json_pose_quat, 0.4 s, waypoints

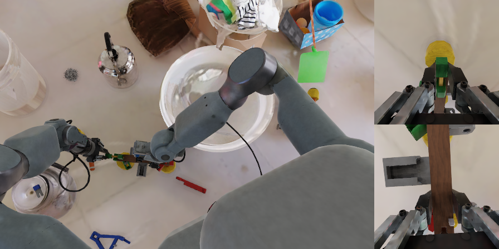R 355 111 108, 13 22 -97, 86 -51 0, 28. L 445 264 131, -14 -22 -97, 87 -50 -1, 16. Camera 110 68 1198, 28 -14 -95, -44 -90 0
{"right": {"position": [0.355, 0.111, 0.108], "rotation": [0.065, -0.861, -0.491, -0.114], "gripper": 0.028}, "left": {"position": [0.445, 0.264, 0.131], "rotation": [0.061, 0.857, 0.499, -0.114], "gripper": 0.016}}

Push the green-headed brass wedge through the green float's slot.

{"right": {"position": [0.355, 0.111, 0.107], "rotation": [0.065, -0.862, -0.490, -0.114], "gripper": 0.000}, "left": {"position": [0.444, 0.263, 0.132], "rotation": [0.059, 0.857, 0.498, -0.116], "gripper": 0.031}}
